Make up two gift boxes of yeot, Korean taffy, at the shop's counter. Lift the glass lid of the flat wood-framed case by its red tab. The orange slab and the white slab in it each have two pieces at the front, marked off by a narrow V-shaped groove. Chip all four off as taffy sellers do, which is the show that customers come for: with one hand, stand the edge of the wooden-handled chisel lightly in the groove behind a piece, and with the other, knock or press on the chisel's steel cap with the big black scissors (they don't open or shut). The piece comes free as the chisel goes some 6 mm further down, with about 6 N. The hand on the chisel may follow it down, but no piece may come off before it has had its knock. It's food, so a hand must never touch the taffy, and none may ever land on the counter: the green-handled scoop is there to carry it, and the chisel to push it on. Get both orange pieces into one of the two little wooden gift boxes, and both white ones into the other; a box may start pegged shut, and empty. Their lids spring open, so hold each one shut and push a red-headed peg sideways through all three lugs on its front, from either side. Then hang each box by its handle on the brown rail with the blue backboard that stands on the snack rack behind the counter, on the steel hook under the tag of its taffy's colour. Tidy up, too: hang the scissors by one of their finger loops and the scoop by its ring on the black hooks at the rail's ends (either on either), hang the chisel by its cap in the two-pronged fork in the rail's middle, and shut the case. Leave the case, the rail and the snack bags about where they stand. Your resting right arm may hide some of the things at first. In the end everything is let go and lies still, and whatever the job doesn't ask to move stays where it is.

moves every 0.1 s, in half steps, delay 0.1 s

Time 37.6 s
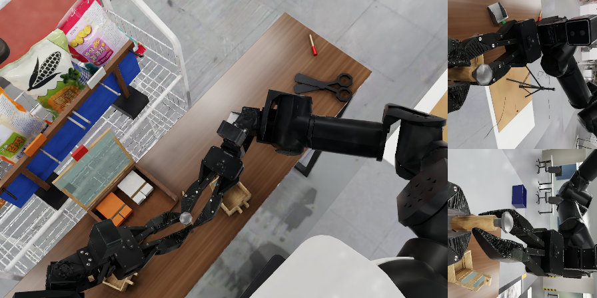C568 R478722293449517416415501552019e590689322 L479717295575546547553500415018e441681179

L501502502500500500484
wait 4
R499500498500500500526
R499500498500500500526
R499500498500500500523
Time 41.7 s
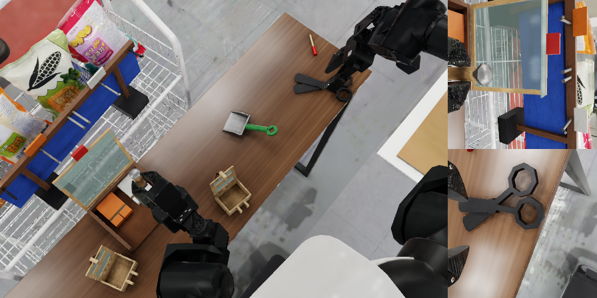C568 R566748397464593501475492403056e621646331 L447734324435548558566500575018e492707200

R522502527512480497500 L496500506
R516502519507488496500 L500498504e470494503
R510500511505496497500 L496494502e469496500
R504500505 L495494503
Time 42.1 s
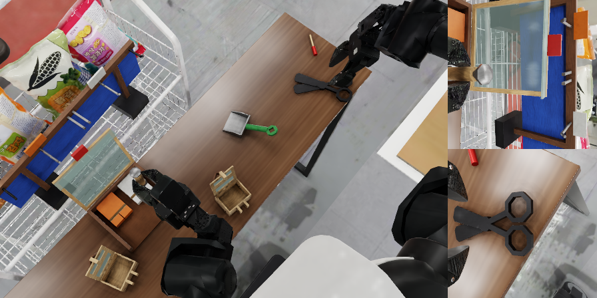C568 R570749401466594504488500401056e621645331 L447735325432547556563500577018e489707202

R500498504 L498496501
R498496505
R499496507
R499496507
R501496506
R501496506
R500496504
R500496504
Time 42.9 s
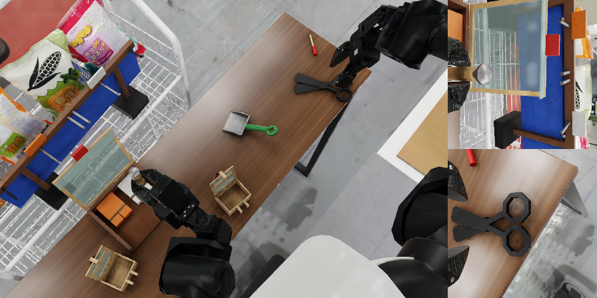C568 R570749401466594504487500401056e622646330 L446734325432547556564500577018e487706202

R500498504
R500498504
R500498504
R501496506
R501496506
R498510505500500496500
R493524504498502492500
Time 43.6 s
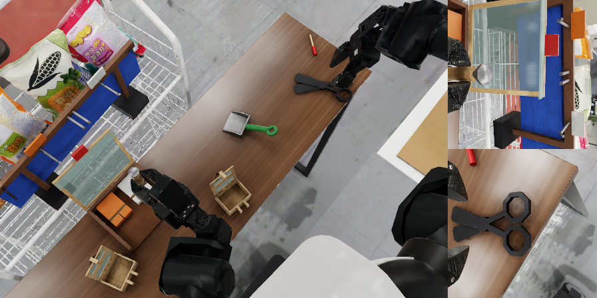C568 R570750401466594504487500401056e620644331 L446734325432547556564500577018e487706202

R495532503500500491500
R506534504500500491500
R515536499499500489500
R509530500500500491500
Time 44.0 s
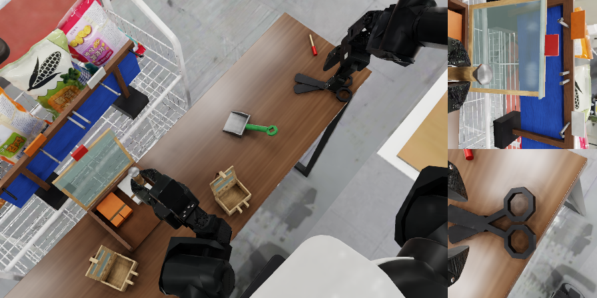C568 R567755401470595504486500401056e610635339 L446734325432547556564500577018e487706202

R497516504
R495510504
R496510506
R493510508
